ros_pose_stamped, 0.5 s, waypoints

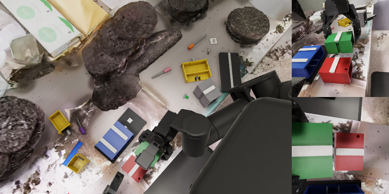R 212 2 59, -4 25 -97, 99 14 -1, 88. L 229 155 146, 27 -79 -56, 0 58 -82, 108. Camera 178 68 946, 22 -23 -95, -72 -69 0
right_pose: {position: {x: 0.2120, y: 0.0016, z: 0.0589}, orientation: {x: -0.651, y: -0.749, z: -0.080, w: 0.098}}
right_gripper: {position: 0.0883}
left_pose: {position: {x: 0.2293, y: 0.1546, z: 0.1458}, orientation: {x: -0.062, y: 0.880, z: -0.455, w: 0.121}}
left_gripper: {position: 0.1080}

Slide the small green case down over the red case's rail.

right_pose: {position: {x: 0.2116, y: 0.0094, z: 0.0468}, orientation: {x: -0.668, y: -0.733, z: -0.084, w: 0.099}}
right_gripper: {position: 0.0468}
left_pose: {position: {x: 0.2294, y: 0.1545, z: 0.1460}, orientation: {x: -0.062, y: 0.880, z: -0.454, w: 0.121}}
left_gripper: {position: 0.1077}
